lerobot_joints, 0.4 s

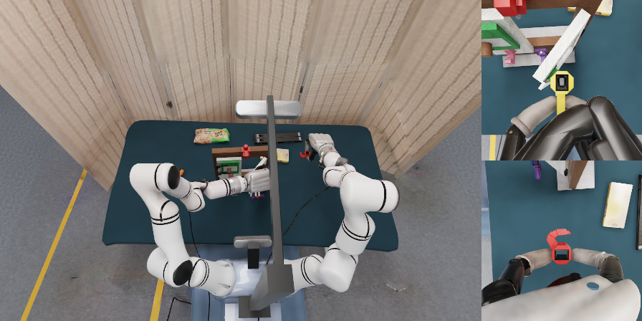R joints 139 -33 -61 -118 -10 18 5, 446 -239 330, 0 17 -99, 100 -2 0, 21, tips 14 95 117, 4 118 149, -8 78 94, -25 82 77, -43 76 77. L joints -114 -49 24 -124 -115 -56 233, 355 -39 309, 36 -4 -93, -3 -100 3, 7, tips 16 97 109, 43 106 137, 34 75 79, 51 74 70, 61 80 51. Camera -129 49 1255, 51 -2 -86, -2 -100 0
{"right_j1.pos": 138.7, "right_j2.pos": -32.6, "right_j3.pos": -61.3, "right_j4.pos": -117.8, "right_j5.pos": -10.5, "right_j6.pos": 17.7, "right_j7.pos": 5.3, "right_grip.pos": 21, "right_thumb_x.pos": 14.0, "right_thumb_y.pos": 95.4, "right_thumb_z.pos": 117.1, "right_index_x.pos": 4.5, "right_index_y.pos": 118.2, "right_index_z.pos": 149.5, "right_middle_x.pos": -8.0, "right_middle_y.pos": 77.6, "right_middle_z.pos": 94.0, "right_ring_x.pos": -24.7, "right_ring_y.pos": 81.6, "right_ring_z.pos": 77.4, "right_little_x.pos": -43.2, "right_little_y.pos": 75.6, "right_little_z.pos": 77.3, "left_j1.pos": -114.5, "left_j2.pos": -49.3, "left_j3.pos": 23.7, "left_j4.pos": -123.9, "left_j5.pos": -115.0, "left_j6.pos": -56.2, "left_j7.pos": 232.8, "left_grip.pos": 7, "left_thumb_x.pos": 15.8, "left_thumb_y.pos": 97.4, "left_thumb_z.pos": 109.5, "left_index_x.pos": 43.1, "left_index_y.pos": 106.4, "left_index_z.pos": 137.0, "left_middle_x.pos": 34.2, "left_middle_y.pos": 75.4, "left_middle_z.pos": 78.6, "left_ring_x.pos": 50.9, "left_ring_y.pos": 74.3, "left_ring_z.pos": 69.8, "left_little_x.pos": 60.9, "left_little_y.pos": 80.4, "left_little_z.pos": 51.1}

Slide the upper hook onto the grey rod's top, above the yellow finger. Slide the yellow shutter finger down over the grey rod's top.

{"right_j1.pos": 138.7, "right_j2.pos": -32.6, "right_j3.pos": -61.3, "right_j4.pos": -117.8, "right_j5.pos": -10.5, "right_j6.pos": 17.7, "right_j7.pos": 5.3, "right_grip.pos": 0, "right_thumb_x.pos": 14.0, "right_thumb_y.pos": 95.3, "right_thumb_z.pos": 117.2, "right_index_x.pos": 4.5, "right_index_y.pos": 118.1, "right_index_z.pos": 149.4, "right_middle_x.pos": -8.0, "right_middle_y.pos": 77.6, "right_middle_z.pos": 94.0, "right_ring_x.pos": -24.7, "right_ring_y.pos": 81.6, "right_ring_z.pos": 77.4, "right_little_x.pos": -43.2, "right_little_y.pos": 75.6, "right_little_z.pos": 77.1, "left_j1.pos": -113.2, "left_j2.pos": -51.8, "left_j3.pos": 23.6, "left_j4.pos": -123.5, "left_j5.pos": -116.0, "left_j6.pos": -57.8, "left_j7.pos": 234.8, "left_grip.pos": 0, "left_thumb_x.pos": 15.9, "left_thumb_y.pos": 97.4, "left_thumb_z.pos": 109.8, "left_index_x.pos": 43.1, "left_index_y.pos": 106.5, "left_index_z.pos": 137.1, "left_middle_x.pos": 34.2, "left_middle_y.pos": 75.4, "left_middle_z.pos": 78.6, "left_ring_x.pos": 50.9, "left_ring_y.pos": 74.3, "left_ring_z.pos": 69.8, "left_little_x.pos": 60.9, "left_little_y.pos": 80.4, "left_little_z.pos": 51.1}
